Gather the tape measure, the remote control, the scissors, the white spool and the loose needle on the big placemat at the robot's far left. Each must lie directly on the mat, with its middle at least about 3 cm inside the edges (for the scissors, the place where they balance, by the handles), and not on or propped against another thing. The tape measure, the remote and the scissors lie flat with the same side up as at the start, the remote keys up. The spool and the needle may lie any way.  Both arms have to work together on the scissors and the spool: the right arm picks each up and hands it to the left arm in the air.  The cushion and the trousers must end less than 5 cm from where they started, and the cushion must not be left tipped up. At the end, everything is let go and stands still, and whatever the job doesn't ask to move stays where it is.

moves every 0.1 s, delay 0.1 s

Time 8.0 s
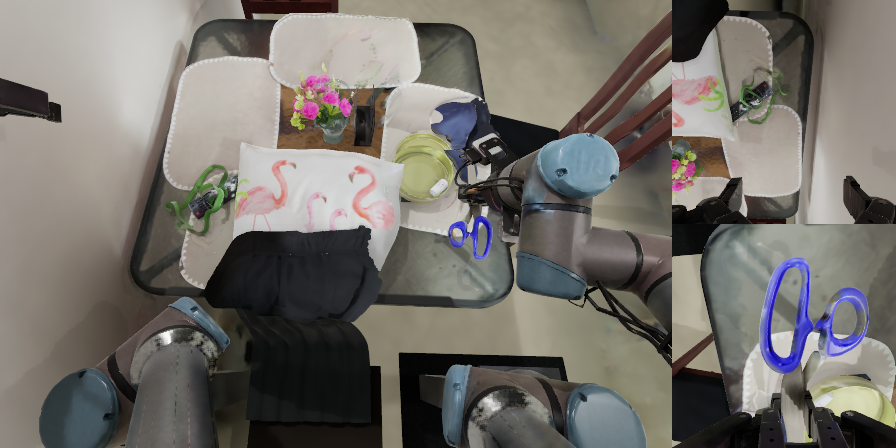C567 R569658331504594534401500511022 L393590331503589546400501504088

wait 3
L508500504500503500500
L528499512499509499500
L556498521498518499500
L581498528497525498500
L595498528497528498500
L587499523497525499500
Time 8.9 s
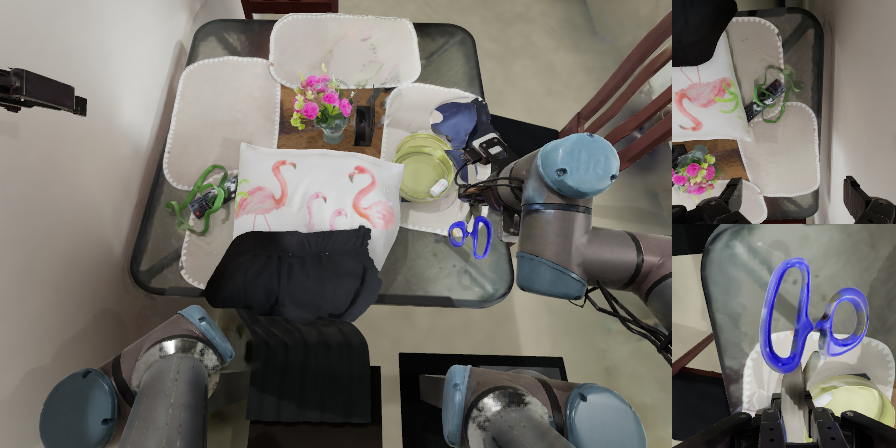C567 R569658331504594534401500511022 L407589336511589544402503519088

L564499515498518499500
L540500508498511500500
L521500504499505500500
L510500502
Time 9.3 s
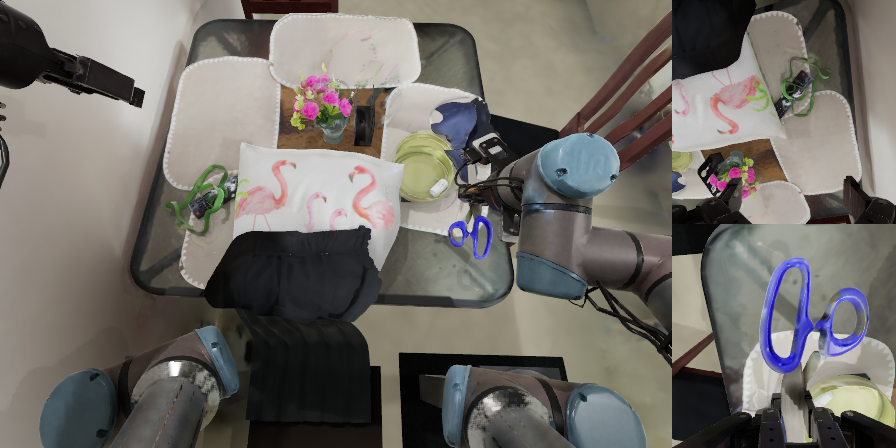C567 R569658331504594534401500511022 L422589339517590540406504533088

L504500502
L502500501
hold
hold
